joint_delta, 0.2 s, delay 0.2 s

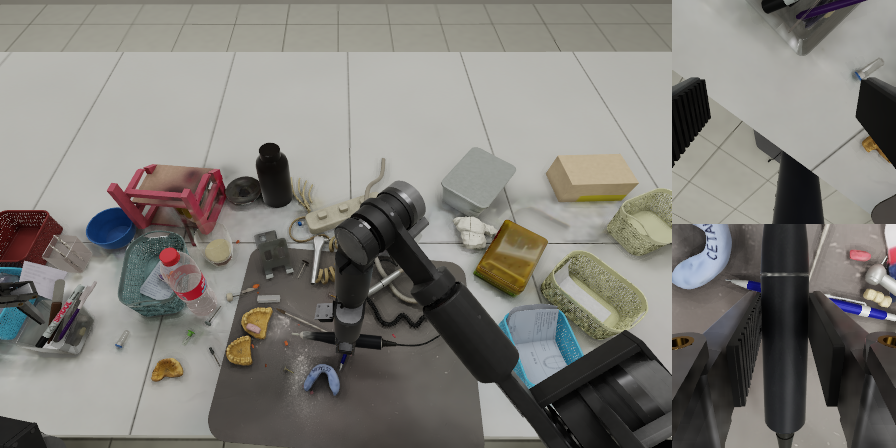R joints -41 87 49 -79 36 114 -38, 476 -133 72, -1 1 -100, 99 -14 -1, 24. L joints -129 -105 90 -102 22 145 -32, 453 413 164, -8 2 -100, 64 -76 -7, 74. Camera 254 -114 771, 57 0 -82, 0 -100 0

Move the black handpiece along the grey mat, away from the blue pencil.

R443344562372618516417490
